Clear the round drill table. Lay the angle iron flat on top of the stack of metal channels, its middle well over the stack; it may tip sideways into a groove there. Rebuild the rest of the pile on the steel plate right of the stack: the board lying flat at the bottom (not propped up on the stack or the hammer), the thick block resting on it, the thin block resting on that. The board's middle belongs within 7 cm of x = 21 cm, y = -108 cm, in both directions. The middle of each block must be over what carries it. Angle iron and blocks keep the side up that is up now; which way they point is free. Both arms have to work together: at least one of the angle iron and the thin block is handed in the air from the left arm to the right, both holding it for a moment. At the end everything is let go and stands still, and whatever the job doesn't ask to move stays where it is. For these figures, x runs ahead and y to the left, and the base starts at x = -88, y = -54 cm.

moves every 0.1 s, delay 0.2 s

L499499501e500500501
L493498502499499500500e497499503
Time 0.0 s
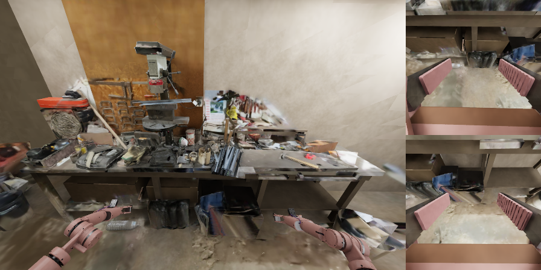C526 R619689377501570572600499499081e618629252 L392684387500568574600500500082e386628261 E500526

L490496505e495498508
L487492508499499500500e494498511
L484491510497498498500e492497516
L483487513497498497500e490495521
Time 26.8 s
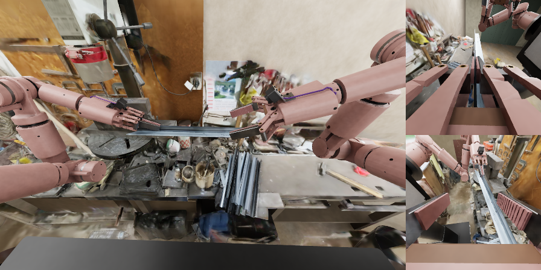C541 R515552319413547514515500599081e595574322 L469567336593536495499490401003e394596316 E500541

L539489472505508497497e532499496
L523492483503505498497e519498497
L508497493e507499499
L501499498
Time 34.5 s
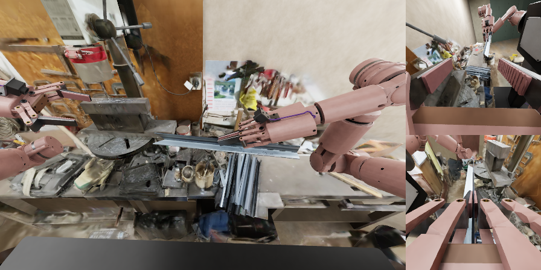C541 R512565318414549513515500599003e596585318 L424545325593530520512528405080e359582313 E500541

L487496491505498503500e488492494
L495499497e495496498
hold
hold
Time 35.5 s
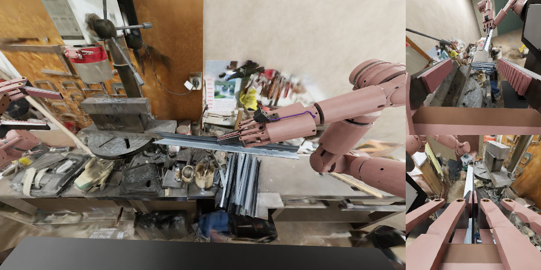C541 R511564318413548514516500599003e596587317 L417543321591532527514537408080e352577310 E500541

R487510529492510510498e504534478
R489517537491513510498e505537472
R493525545491515510498e506541465
R500535551492518510498e506542457
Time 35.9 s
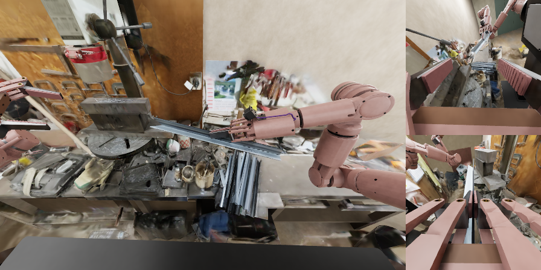C541 R506568332409536523530515594003e597600307 L417543321591532527514537408080e352577310 E500541

R509547553492521508498e507542451
R519557553493523505498e507538446
R529568548494523501498e508533442
R539576541496523498498e508528438
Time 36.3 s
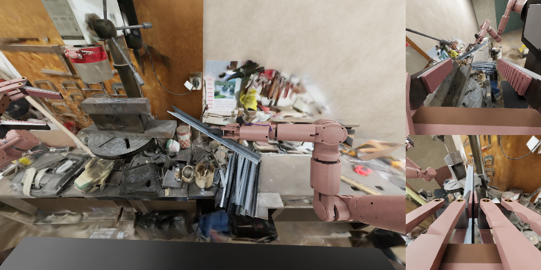C541 R510586356416528547554529579003e600616288 L417543321591532527514537408080e352577310 E500541

R547580531497523495498e507522435
R552582518497522493498e507515435
R555580506499519490498e506509436
R555575495499517488498e504503440
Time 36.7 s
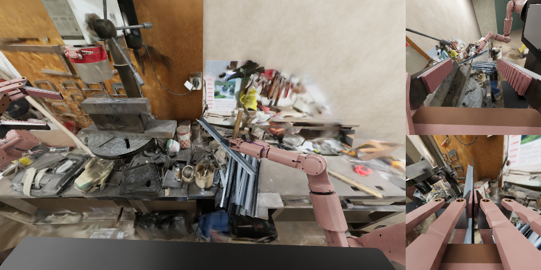C541 R530619371440534572580528553003e602626262 L417543321591532527514537408080e352577310 E500541

R553566488499514487498e503499446
R548555482500511487498e502495453
R540544480500509488498e502493459
R532534481500506490498e501493468
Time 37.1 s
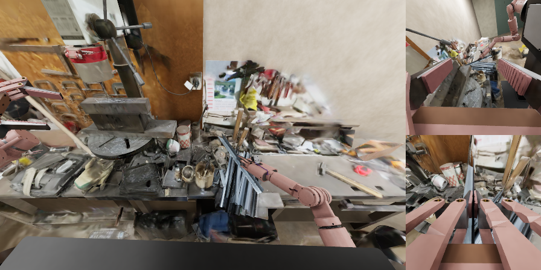C541 R553648367465544583593510534003e603627239 L417543321591532527514537408080e352577310 E500541

R523523485500504493498e500494477
R513513490500503496498e500496486
R505504496e500498495
hold
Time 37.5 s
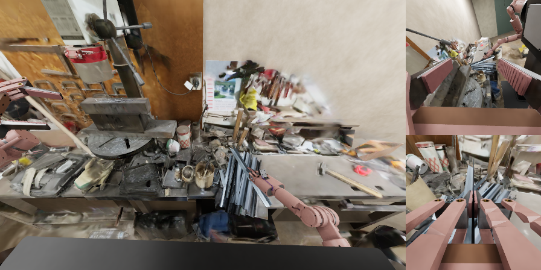C541 R563658361476547585596500528003e603625228 L417543321591532527514537408080e352577310 E500541

hold
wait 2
R499501501500501500498
R499504503500503500498
R498507505500505500498
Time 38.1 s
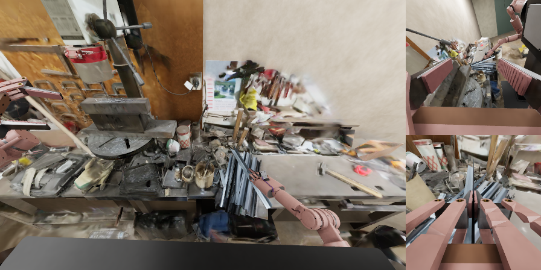C541 R563659360476547585596500527003e602624227 L417543321591532527514537408080e352577310 E500541

R497510506500506500498
R496510506500507500498
R496510506499507500498
R496511507499507501498
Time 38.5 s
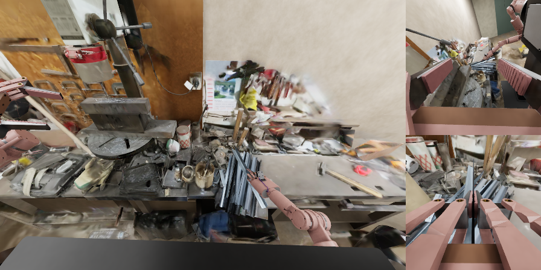C541 R562663363485547587598499518003e591623227 L417543321591532527514537408080e352577310 E500541

R496511507500507501498
R497509504500505500498
R498509503500503500498
R499508502
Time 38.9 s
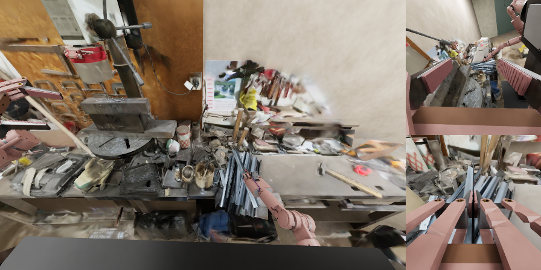C541 R560667365492547588600500509003e580620228 L417543321591532527514537408080e352577310 E500541

R500508501
R500506500
R500505500
R500503500500501500524
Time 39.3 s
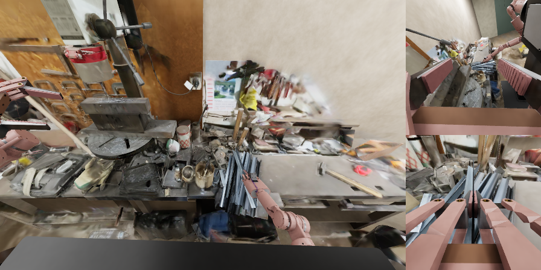C541 R561670366494547588600500508003e578620229 L417543321591532527514537408080e352577310 E500541

R500501500500501500524
R500501500500500500518
hold
hold
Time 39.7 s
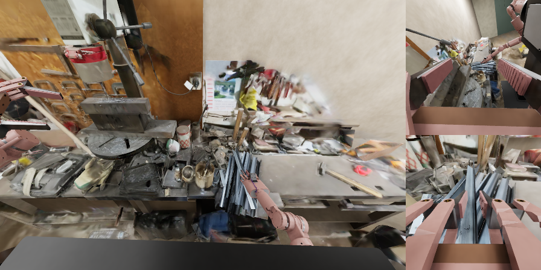C541 R561671367494547588600500507025e578620229 L417543321591532527514537408080e352577310 E500541

hold
hold
R500497500500500500520
R500495500500500500520
R501492500500500500512
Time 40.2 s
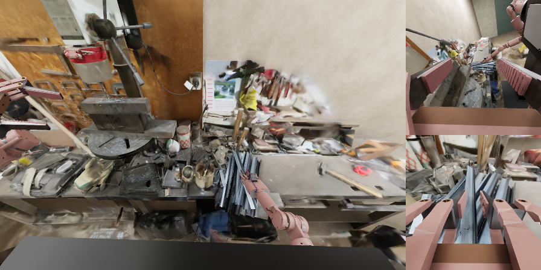C541 R561671367494547588600500507032e578620229 L417543321591532527514537408080e352577310 E500541

R500488500
R500487498500500500538
R500488497500500500538e503499496
R501488496500500500526e504500496
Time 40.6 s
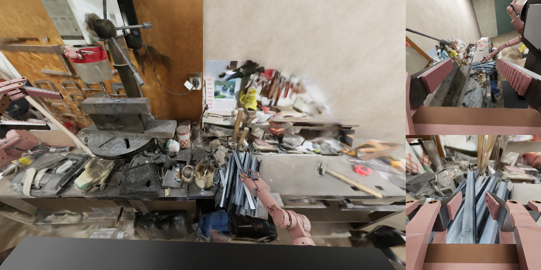C541 R561666367494546588600500507050e577619228 L417543321591532527514537408080e352577310 E500541

R501487496500499499507
R500491497
R500494497
R500497498
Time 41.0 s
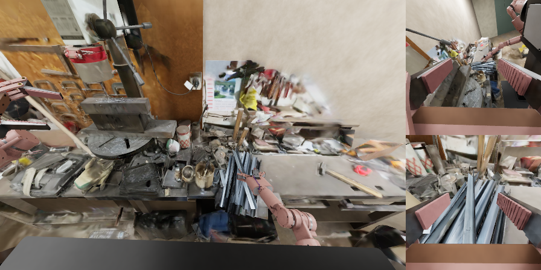C541 R561661365494547588600500507081e577619226 L417543321591532527514537408080e352577310 E500541

hold
hold
hold
R498496503501500500500e500501502
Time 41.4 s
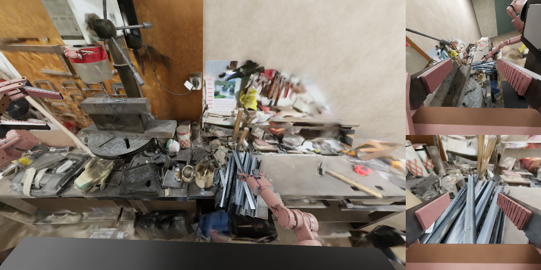C541 R561660364494547588600500507081e577619226 L417543321591532527514537408080e352577310 E500541

R490485512505498499500e503503507
R479469522511495497500e508507514
R468452529516492496500e513510522
R457437532520489495500e516512530
R447424530525486493500e518511537
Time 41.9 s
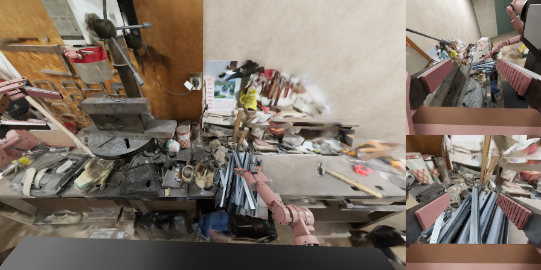C541 R552647373489533594599494513081e580621233 L417543321591532527514537408080e352577310 E500541

R438414523529484492500e520510544
R431409511531482491500e522507551
R425407497534479489500e524502558
R424414482535478487500e525496562
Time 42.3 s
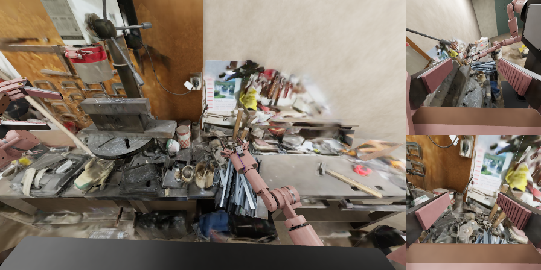C541 R526611383468495595592473530081e589625250 L417543321591532527514537408080e352577310 E500541

R426428468535477485500e525489564
R431447459533476483500e524483563
R439468455532477479500e525475563
R452488458530479477500e524470559
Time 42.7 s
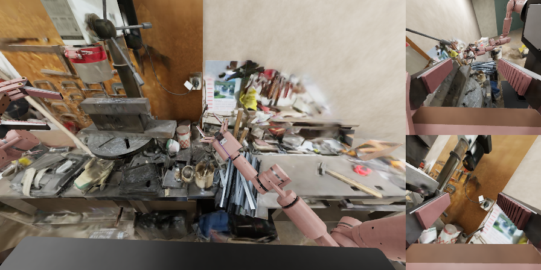C541 R493579370433464565569437535081e600621275 L417543321591532527514537408080e352577310 E500541

R465507467526482476500e521467551
R478518478523486476500e519464545
R491525491520489477500e518465537
R500527500517492479500e516467530
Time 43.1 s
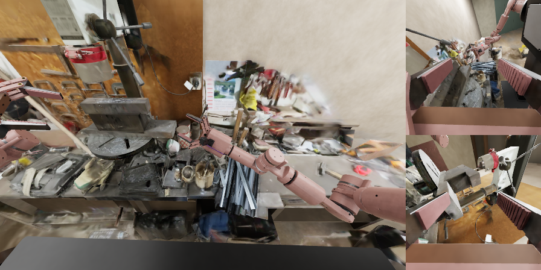C541 R477580356410472533536409521081e609610295 L417543321591532527514537408080e352577310 E500541

R505524507512496483500e513472522
R507518508509497487500e509479515
R505510505505499492500e505488508
R502503503501500497500e502495503
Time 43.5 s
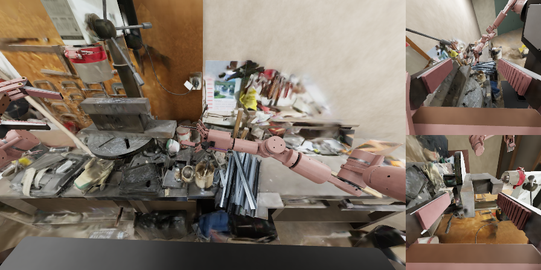C541 R477592356402497518503400501081e616597307 L417543321591532527514537408080e352577310 E500541

hold
hold
hold
hold
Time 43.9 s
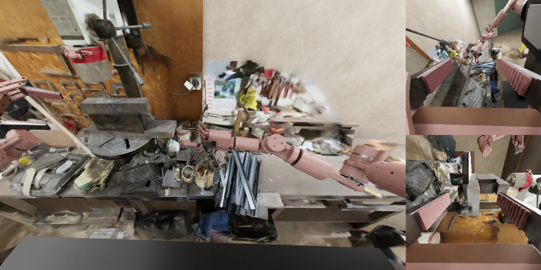C541 R477593357402500518500400500081e617595309 L417543321591532527514537408080e352577310 E500541

R498500500500500500479
R495500501500500500479
R491500503500500500486
R488500503
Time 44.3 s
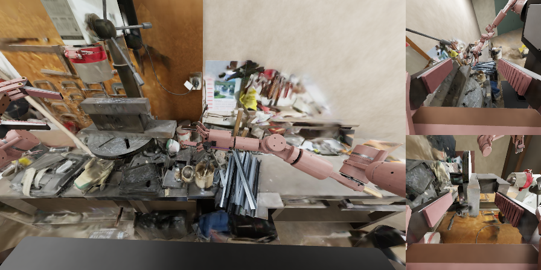C541 R477593357402500518500400500068e616595309 L417543321591532527514537408080e352577310 E500541

R487499503
R486499503
R486499503
R486499503
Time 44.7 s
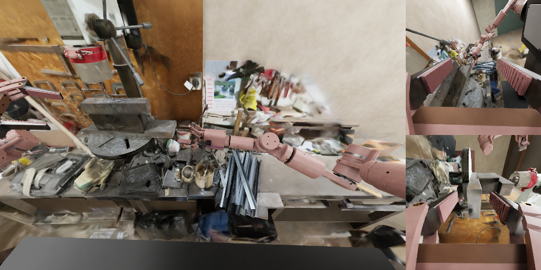C541 R471594359402500518500400501059e610595310 L417543321591532527514537408080e352577310 E500541

R486499502
R487499502
R487500503501499501500
R486500503
